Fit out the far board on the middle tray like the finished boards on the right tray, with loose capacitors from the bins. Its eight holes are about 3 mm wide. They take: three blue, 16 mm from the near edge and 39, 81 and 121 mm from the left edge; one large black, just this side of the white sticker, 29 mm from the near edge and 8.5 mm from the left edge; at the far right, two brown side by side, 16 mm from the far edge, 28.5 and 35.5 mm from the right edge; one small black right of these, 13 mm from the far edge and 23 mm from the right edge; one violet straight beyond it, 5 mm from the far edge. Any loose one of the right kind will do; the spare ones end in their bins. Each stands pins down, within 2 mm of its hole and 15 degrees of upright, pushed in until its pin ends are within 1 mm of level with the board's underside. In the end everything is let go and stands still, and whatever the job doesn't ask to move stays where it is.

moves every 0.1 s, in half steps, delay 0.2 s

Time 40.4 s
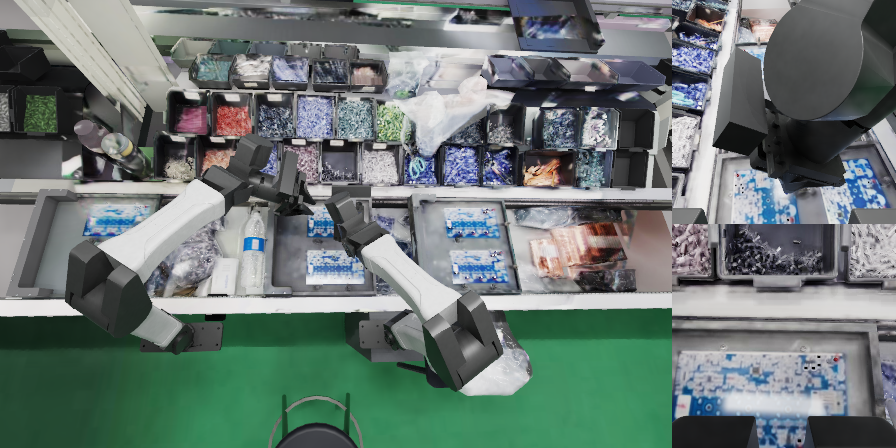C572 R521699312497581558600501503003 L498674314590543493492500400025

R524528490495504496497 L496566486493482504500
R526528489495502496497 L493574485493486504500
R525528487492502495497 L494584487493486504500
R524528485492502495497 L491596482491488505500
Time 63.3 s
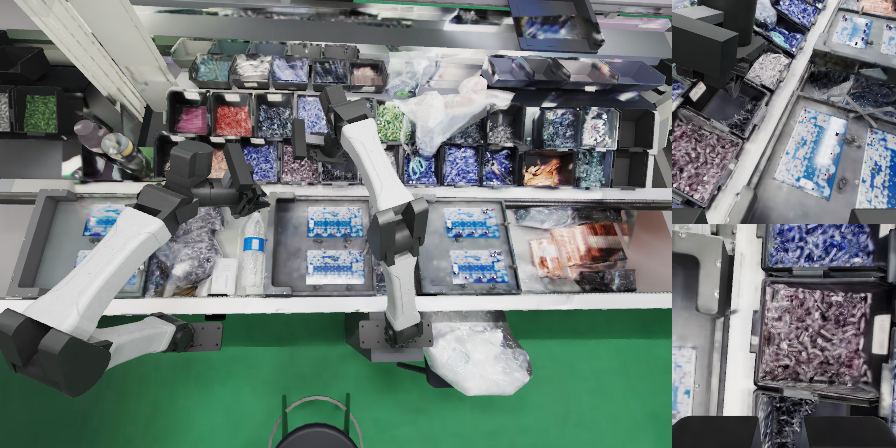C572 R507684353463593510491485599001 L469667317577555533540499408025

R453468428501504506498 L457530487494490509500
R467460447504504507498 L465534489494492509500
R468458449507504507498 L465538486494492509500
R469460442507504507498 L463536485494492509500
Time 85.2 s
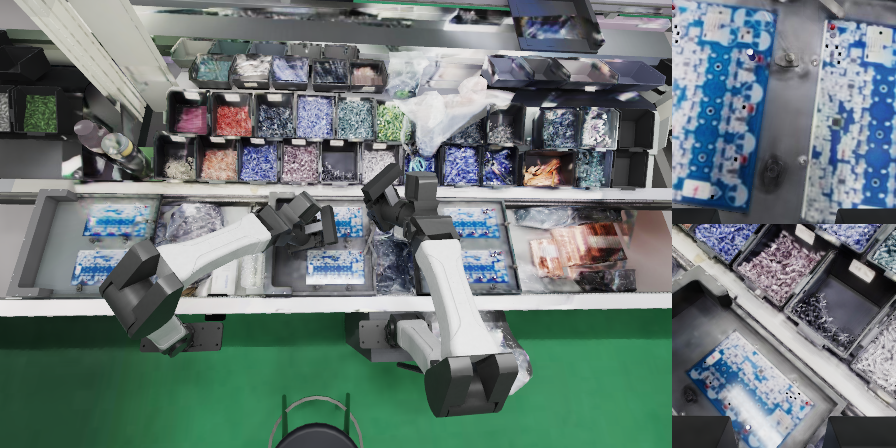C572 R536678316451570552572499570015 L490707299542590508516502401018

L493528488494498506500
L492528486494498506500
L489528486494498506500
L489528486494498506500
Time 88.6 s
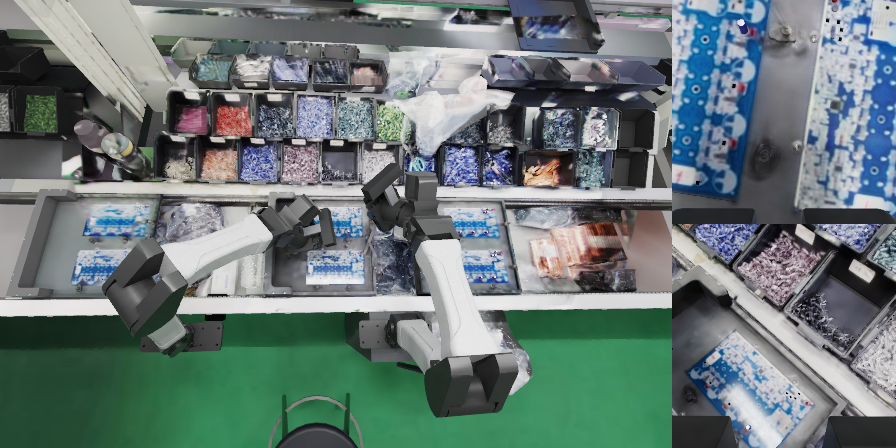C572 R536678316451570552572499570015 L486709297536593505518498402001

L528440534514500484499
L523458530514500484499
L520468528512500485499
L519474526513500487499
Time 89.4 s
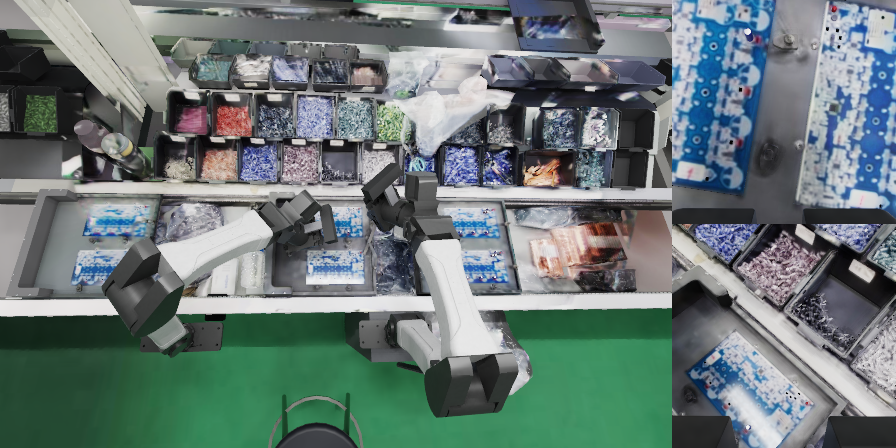C572 R536678316451570552572499570015 L487706298537593505519498402001

L503496508504502495499
L501494506504502495499
L503494508504502495499
L503494508504502495499
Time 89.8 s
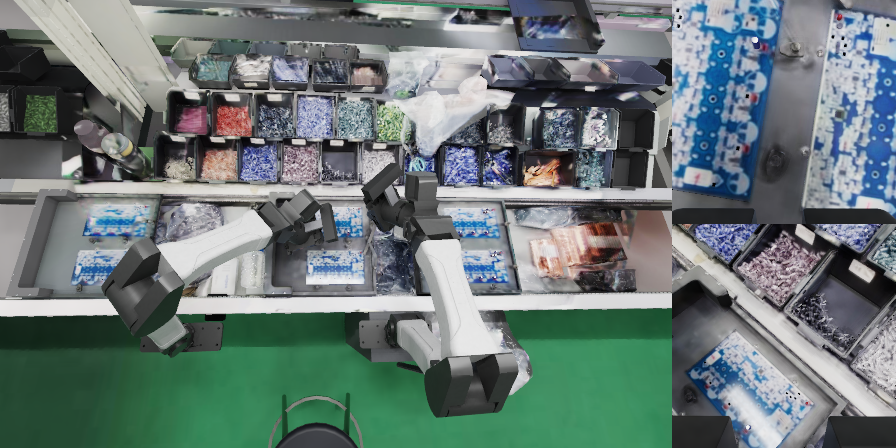C572 R536678316451570552572499570015 L488706299538592507519499402001

L503492508504502495499
L501492506
L500492504
L502492503
L503492501
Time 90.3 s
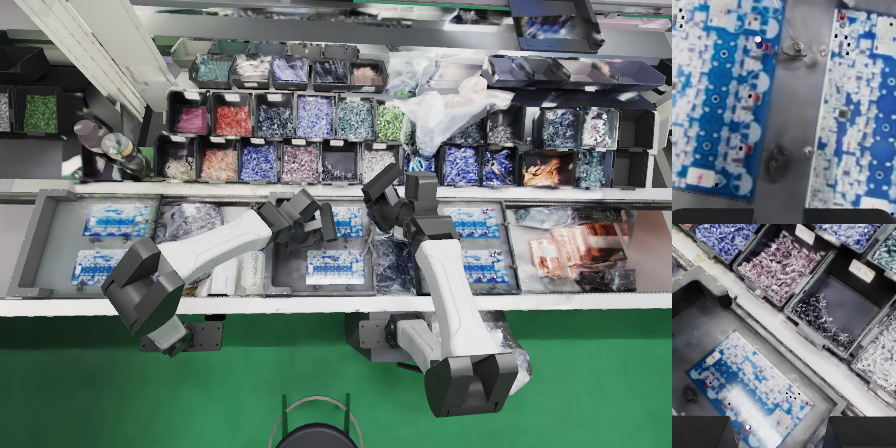C572 R536678316451570552572499570015 L488706300539592507519500402001

L503492501
L503490501
L503492501
L503492501
L501492502
L501492502
L500494500
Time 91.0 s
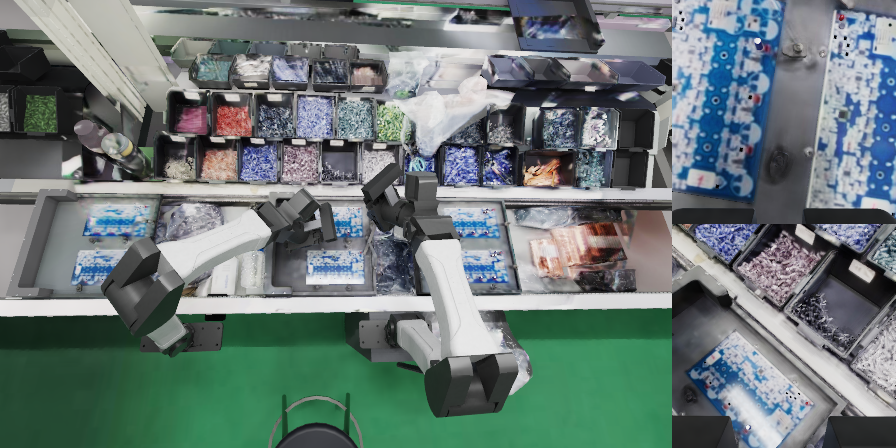C572 R536678316451570552572499570015 L488706300539592507518500402001

hold
hold
hold
L500502500
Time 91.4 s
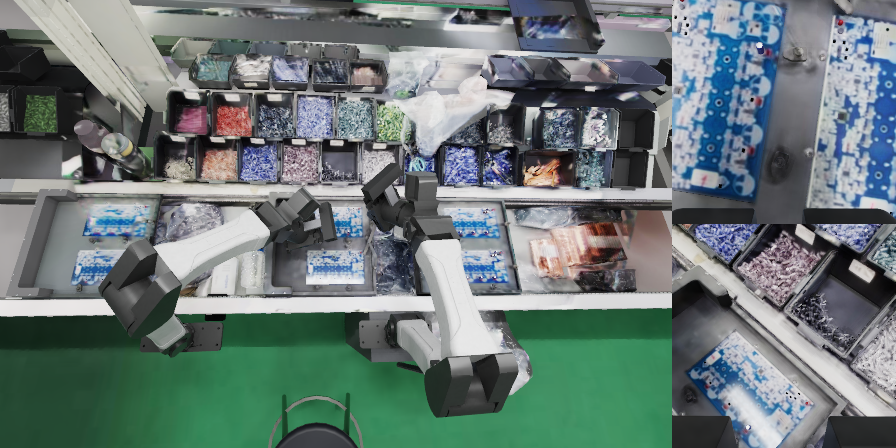C572 R536678316451570552572499570015 L488705300540591508518501402001

L500504500
L501510497
L501516497
L501518497
L501520497
L501520497
L500522496
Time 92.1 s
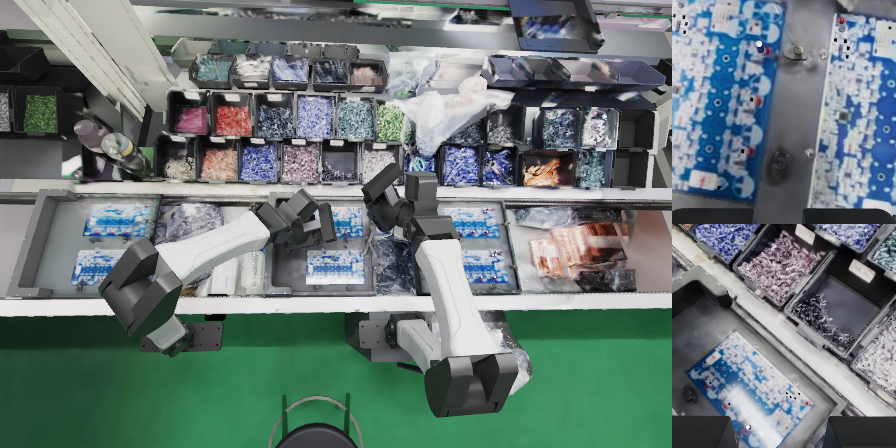C572 R536678316451570552572499570015 L489706300541591509518501402001

L500522496
L500522496
L499522494
L499522494
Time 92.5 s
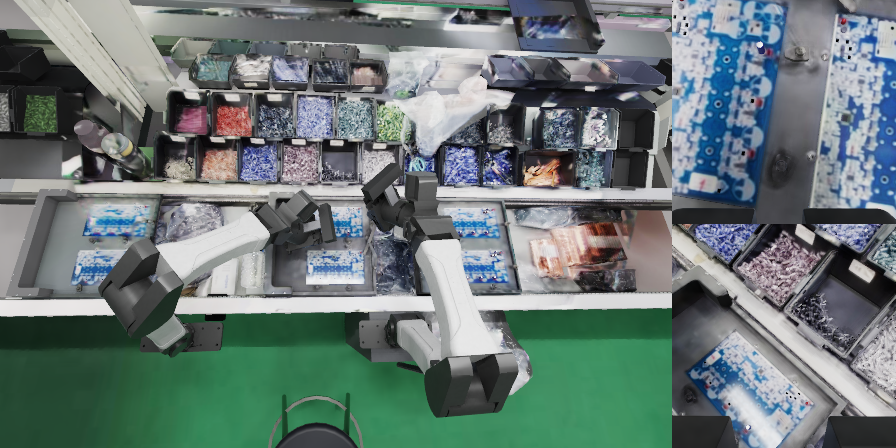C572 R536678316451570552572499570015 L489707300542590509518502402001

L499520494
L500518496
L500518496
L500518496
L500518496
L500518496
L498514497
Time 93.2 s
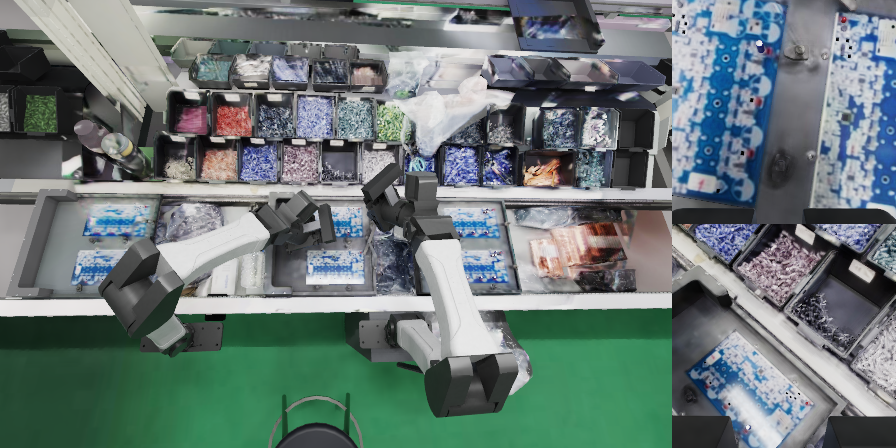C572 R536678316451570552572499570015 L489708300541591509518502402001

L499506498
hold
hold
hold
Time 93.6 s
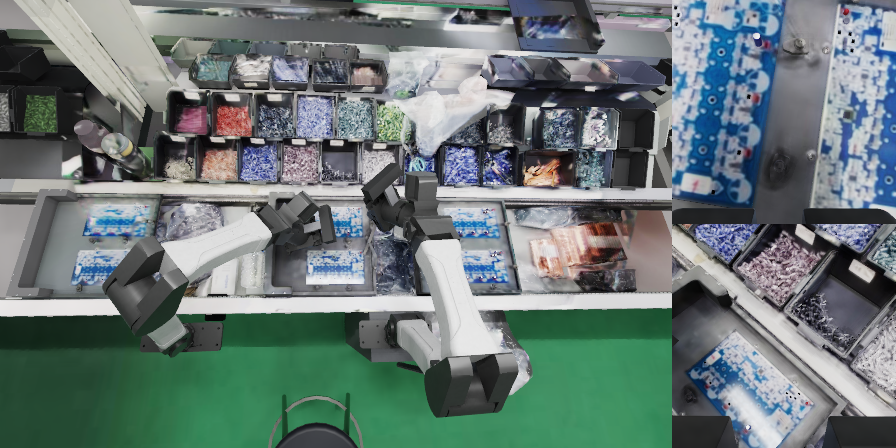C572 R536678316451570552572499570015 L488709300540591508518501402001

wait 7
L500502500500500500514
L500504500500500500513
L498504501501500502512
L498504508
L498504508
L497504511
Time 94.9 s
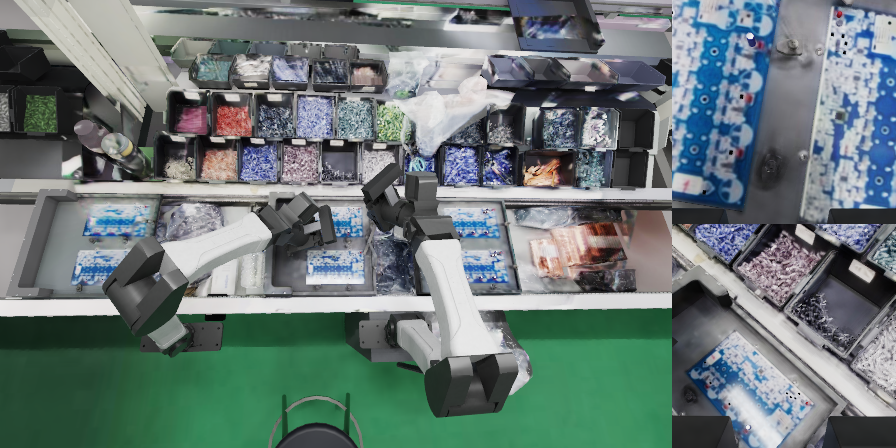C572 R536678316451570552572499570015 L489709299541591506519498402015

L496504509
L499502510
L498502508
L499502510
L497500511
L497498511
L499482510
L499464510506502501500
L492452510507502500510
L492438514510502496510
L497444518512502493505
L499450522514502492500
L499456524515502491500
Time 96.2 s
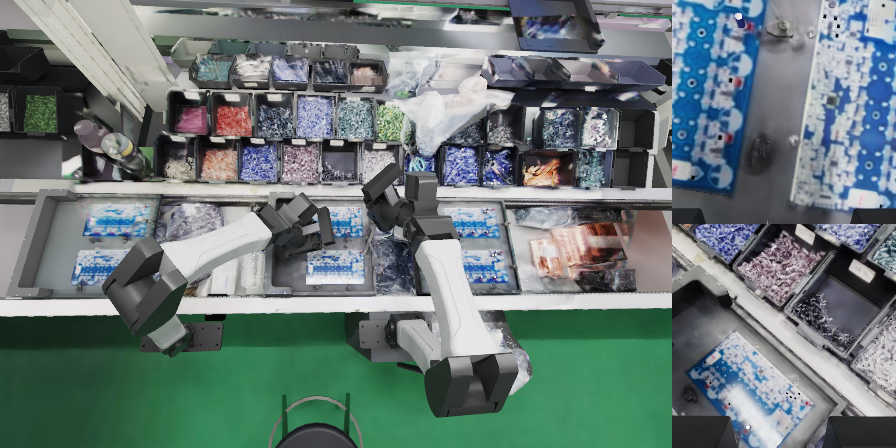C572 R536678316451570552572499570015 L486709296537593502519495402026

L495460522514502492500
L495460519514502492500
L495464515512504493500
L496466512512504493500
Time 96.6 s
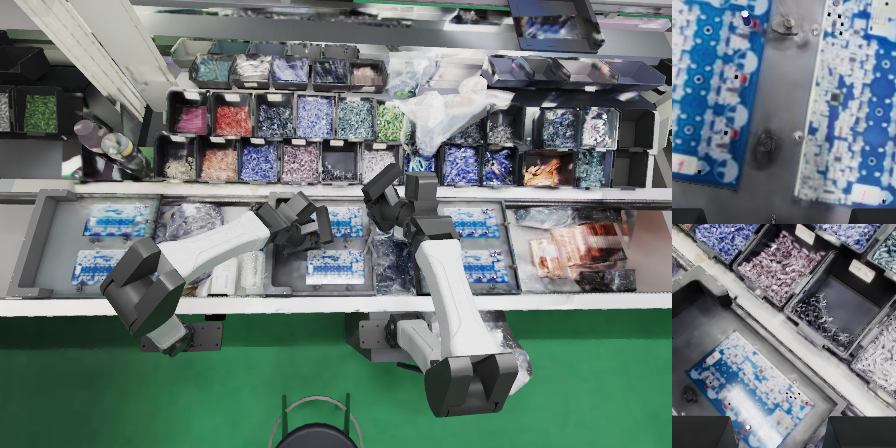C572 R536678316451570552572499570015 L485708297537593503519496402025

L498466513512504493500
L498464513512502493500
L500462514512502493500
L500462514512502493500
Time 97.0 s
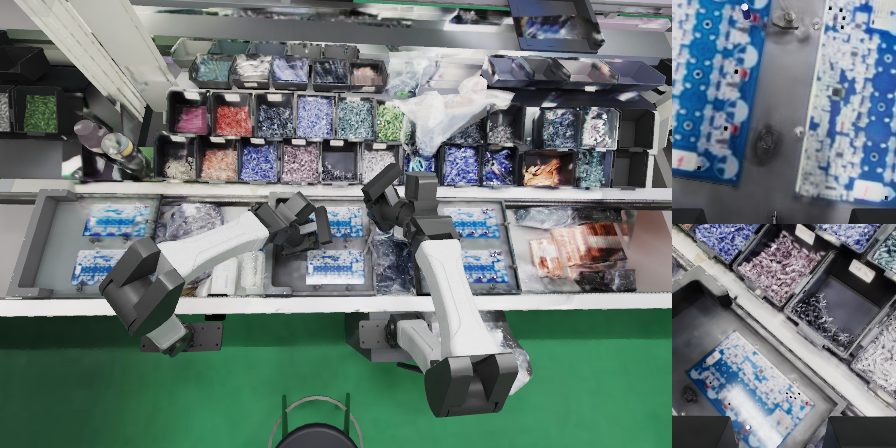C572 R536678316451570552572499570015 L485709297537593503519496402025

L500462514512502493500
L501466513510502494500
L501478509507502496500
L499492503
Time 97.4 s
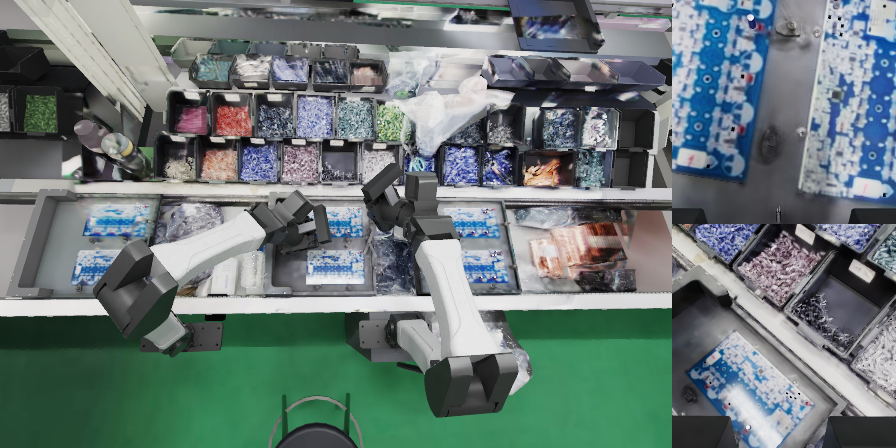C572 R536678316451570552572499570015 L485706298539592506519498402025

hold
hold
hold
L502502499500500500494
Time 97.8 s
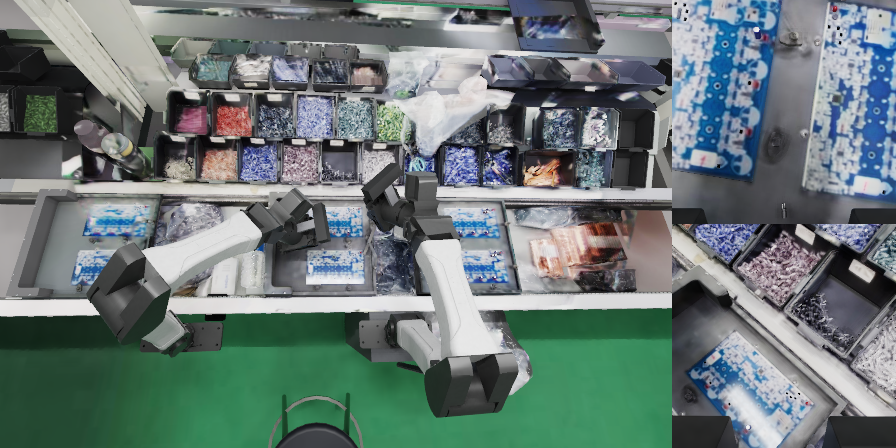C572 R536678316451570552572499570015 L485704299541591507518500402025

L504504500500500500494
L509508499
L513510499
L517514497
L516516495
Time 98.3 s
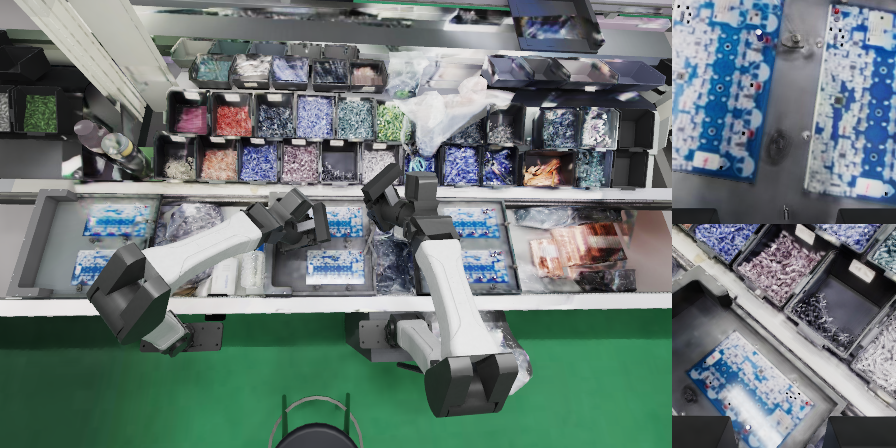C572 R536678316451570552572499570015 L485704299541591508518501402019

L517520494
L521524492498500504500
L518524491496500505500
L514524492494498506500
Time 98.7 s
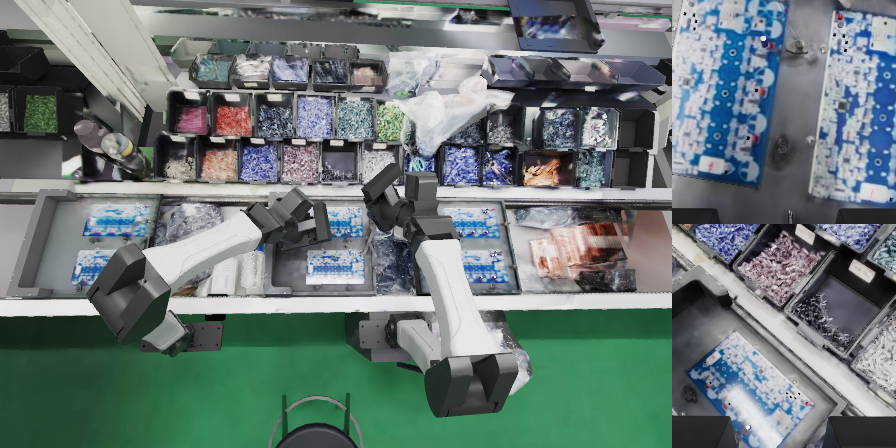C572 R536678316451570552572499570015 L486704300542590510518503402019

L510522494494498506500
L511520495495498503500
L513518494
L513518494495498503500
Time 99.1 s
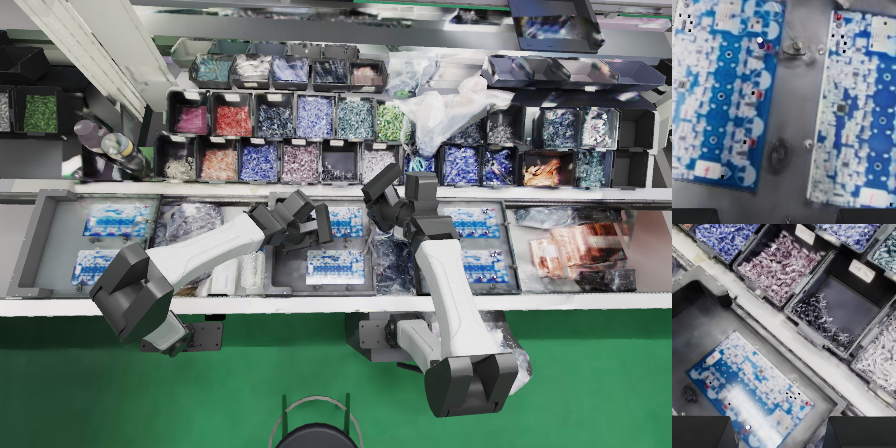C572 R536678316451570552572499570015 L487705300541591510518503402019

L511512495
L513502502
L510494505
L506494506
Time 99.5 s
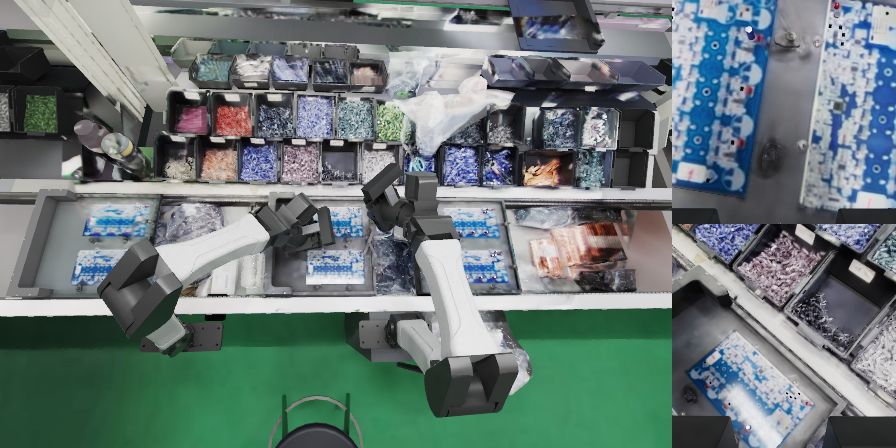C572 R536678316451570552572499570015 L487708298539592508518501402019

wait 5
L501506502500504500500
L501510502
L501514502
L498514501
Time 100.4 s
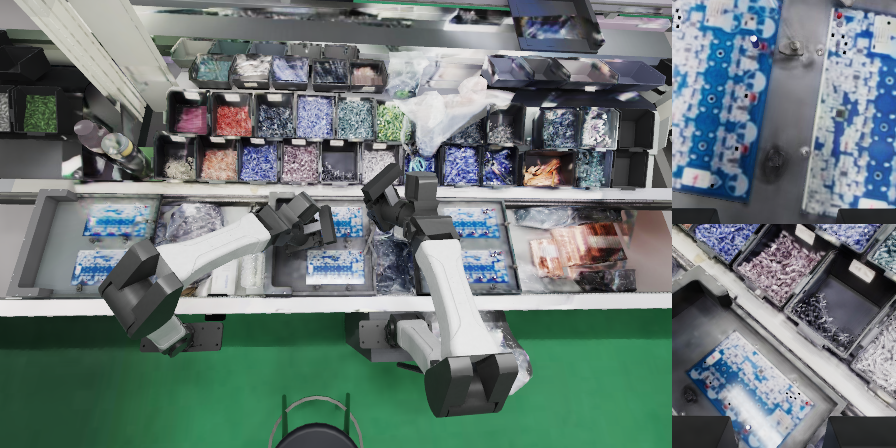C572 R536678316451570552572499570015 L488707299540591508519501402019

L496514498
L495514496
L492514495
L491514494
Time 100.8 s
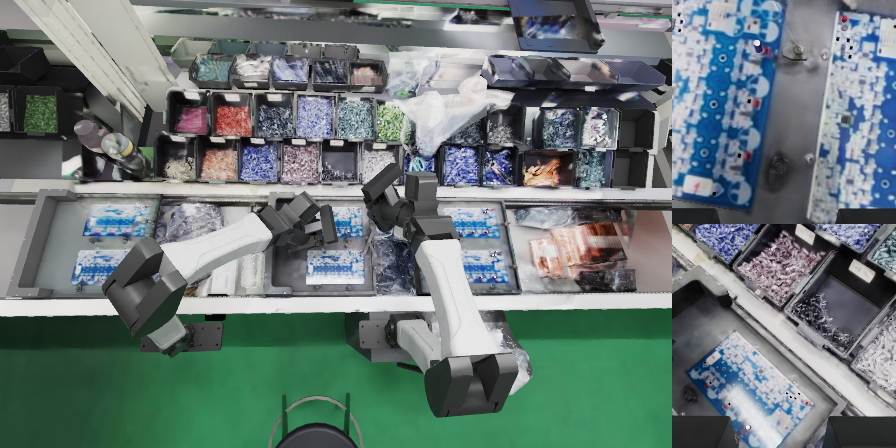C572 R536678316451570552572499570015 L489708300541591509519502402019

L490512492
L490510492
L491510494
L491510494
L491510494
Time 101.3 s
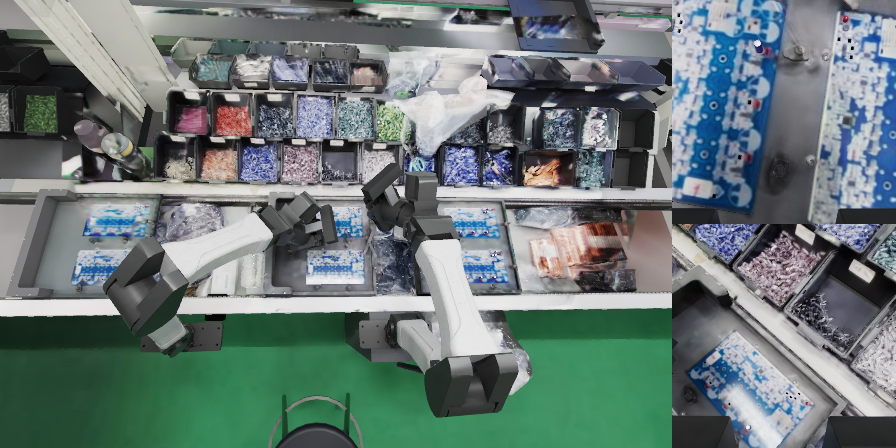C572 R536678316451570552572499570015 L489709300541591509518502402019

L491510494
L491510494
L492506495
L495504496
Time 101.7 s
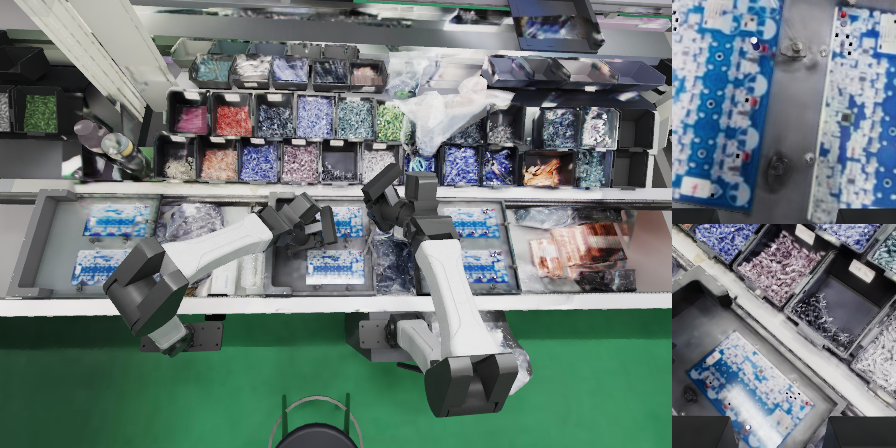C572 R536678316451570552572499570015 L489709300540591509517502402019

L495504496
L497504495
L497504495
L497504495
L495504496
L495504496
L497504495
L497504495
L497504495
L495504496
L496502498
L496496498
L499492498
L498486497
L496482498
L495482496
L495480496
L495480496
L495480496
L498480497
L498480497
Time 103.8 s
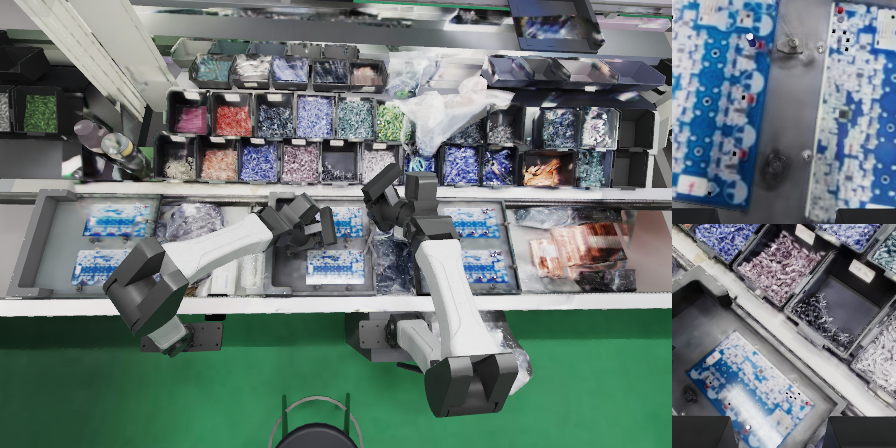C572 R536678316451570552572499570015 L489709300540591508517502401019

L496480498
L496480498
L501480502
L506480506504500495500
L509482506504500495500
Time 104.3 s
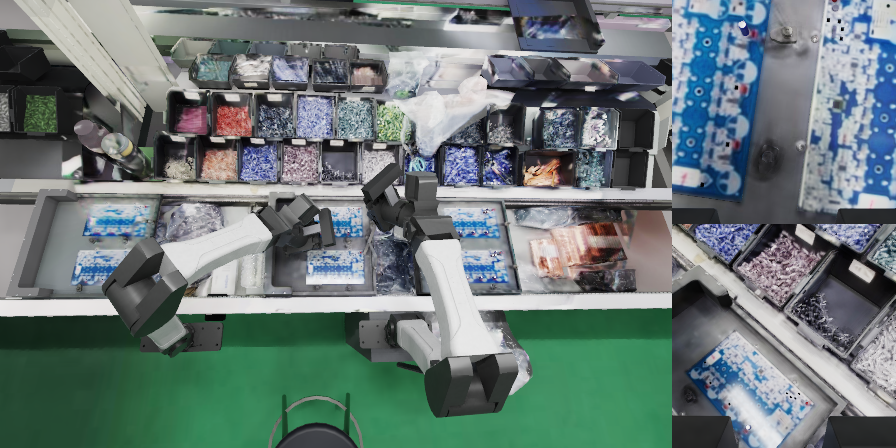C572 R536678316451570552572499570015 L487709298538592506516500401019

L507486507
L506492506
L505494504
L505494504
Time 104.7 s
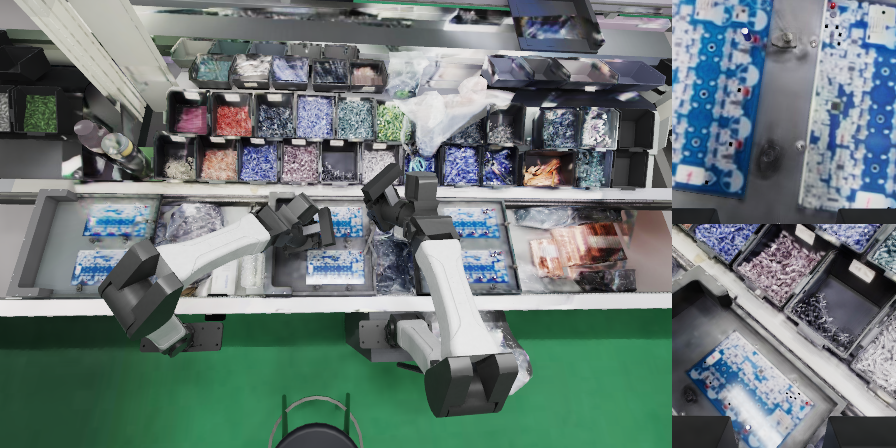C572 R536678316451570552572499570015 L487708298539592507516501401019

L505494504
L505494504
L505494504
L505494504
L505496504
L505496504
L505496504
L505496504
L504496502
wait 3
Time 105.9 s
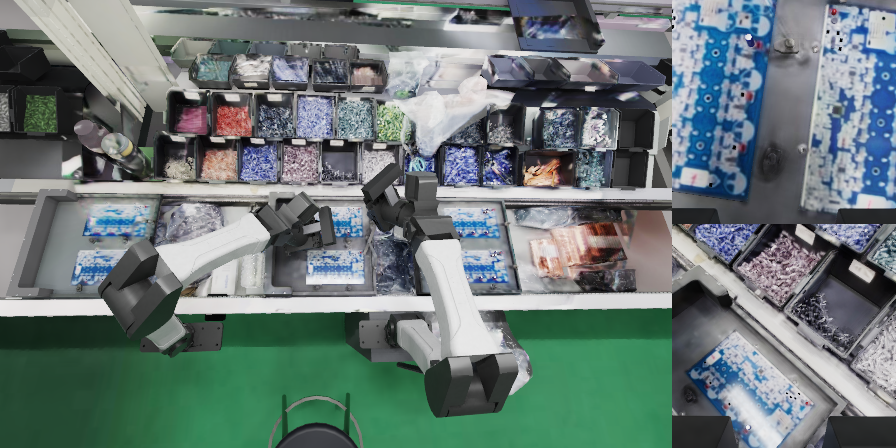C572 R536678316451570552572499570015 L488707299540592508516501401019

L500502500
hold
L503506501501502497500
L504508500
L503514501
L498520497
L495524496
L493526493
L489528490496502505500
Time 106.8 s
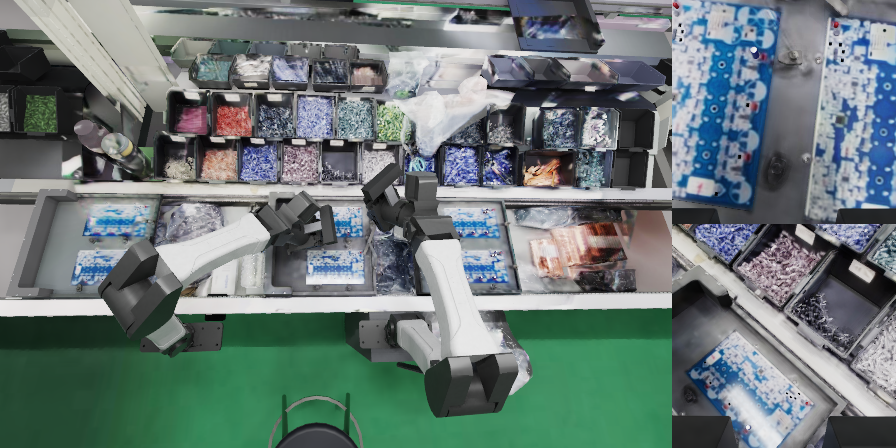C572 R536678316451570552572499570015 L490706300542590509516503401019

L488530489496502505500
L488530489496502505500
L485530488495502508500
L483530484495502508500
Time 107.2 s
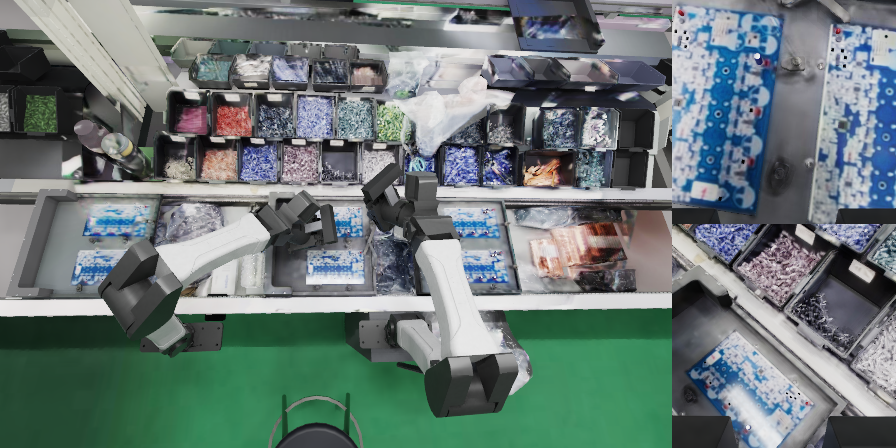C572 R536678316451570552572499570015 L490706301543590510516504401019

L483530484495502508500
L484530486495502508500
L488524489494502506500
L494516494
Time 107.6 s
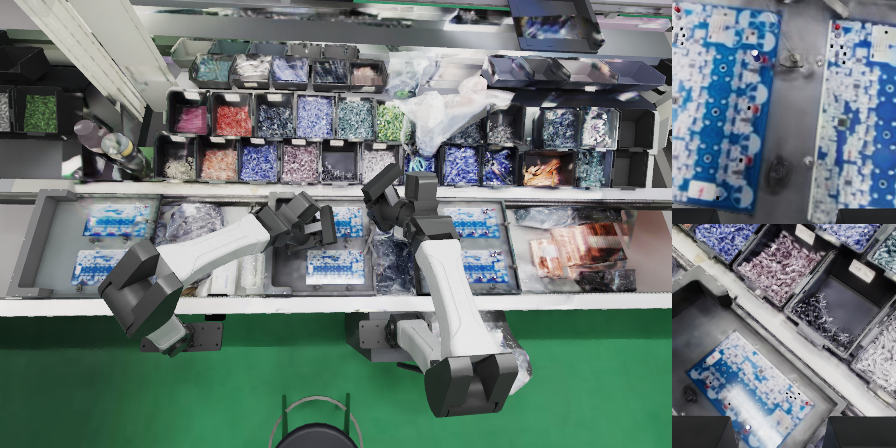C572 R536678316451570552572499570015 L490707300543590510516503401019

L495514496
L497512495
L498508497
L498504497
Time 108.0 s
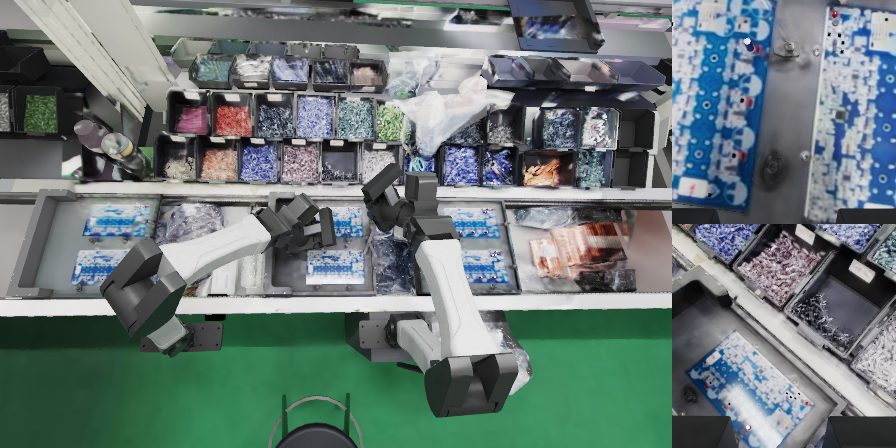C572 R536678316451570552572499570015 L489709300541591509515503401019

L498504497
L498504497
L498504497
L498504497
L498504497
L498504497
L498504497
L498504497
L498504497
L498504497498500501481
L498504497498500501481
L497504499501498502495
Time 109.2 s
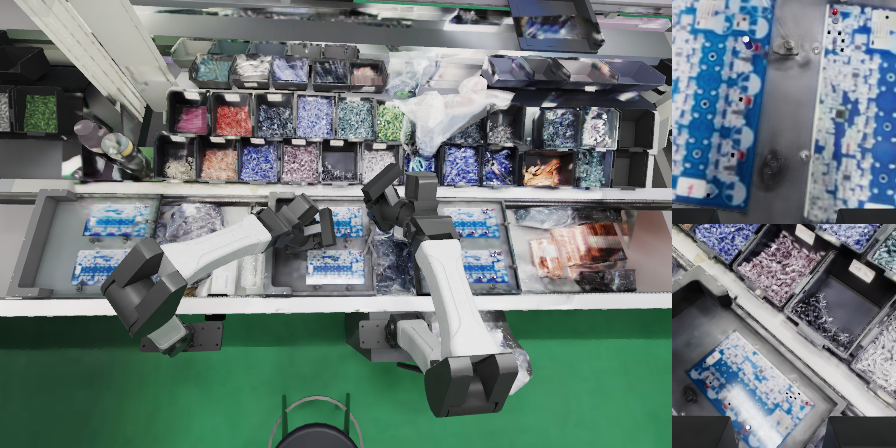C572 R536678316451570552572499570015 L489709299541591508515502401012

L497504502
L497504502
L497504502
L498504501
L498504501
L497504502
L497504502
L497504502
L497504499
L497504499
L497504502
L497504502
L497504502
L497504499
L497504499
L497504502
L497502502
L498500501
L498484501
L498468501
L497438502
L498410504
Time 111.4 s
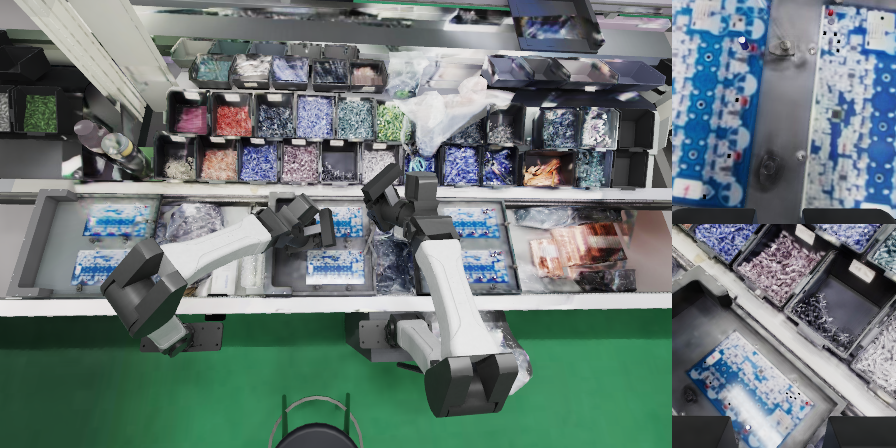C572 R536678316451570552572499570015 L489709299541591507514501401001

L514396519505490490499
L530386533509484480499
L539396544503470475499
L537412545498460473499
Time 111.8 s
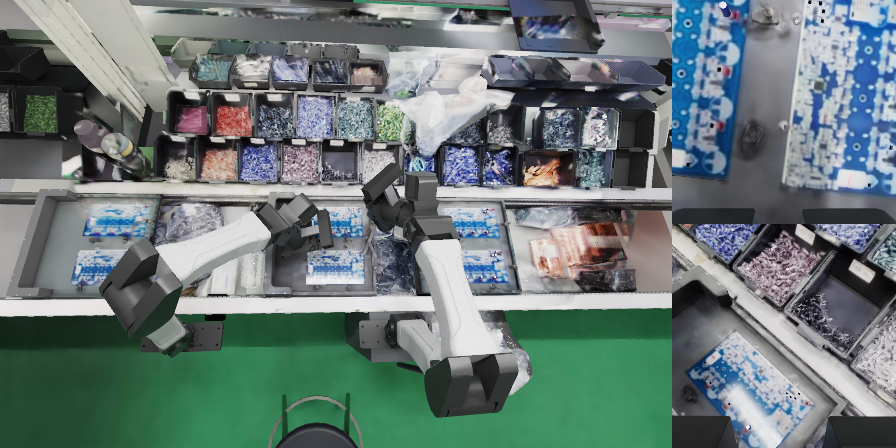C572 R536678316451570552572499570015 L485706295534594501516496401001

L537424545490452473499
L539434537484452474499
L543440535480450475499
L540450534478450476499
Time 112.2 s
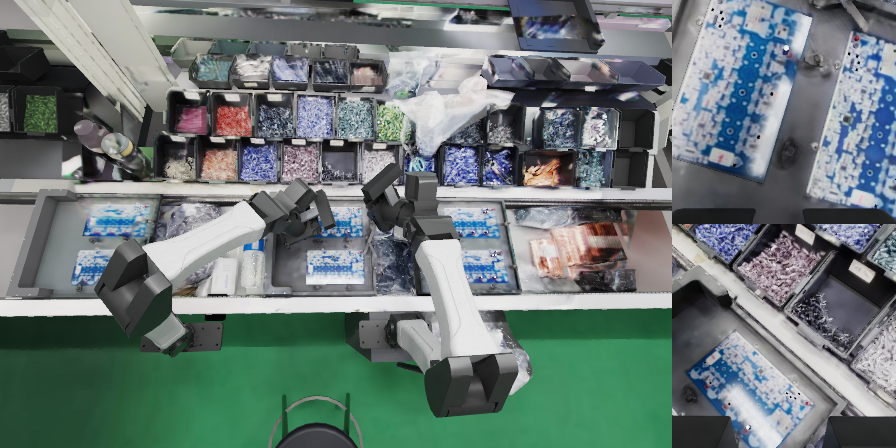C572 R536678316451570552572499570015 L487698301540592507534493406001

L537452533476450477499
L538450535475450475499
R498502504502500499509 L540446539475450475499
R496502509503498498509 L539444540475452475499
